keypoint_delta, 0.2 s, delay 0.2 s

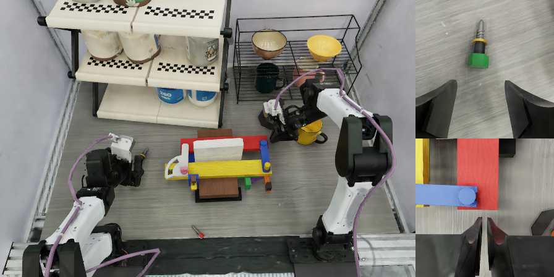R 204 861 538, -74 67 -3, -4 0 100, 6. L -259 898 452, 25 57 78, 95 0 -30, 63. Camera 953, -1 85 53, 100 1 0

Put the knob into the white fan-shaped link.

R500500500500500504500500495 L499522521503503493514502497
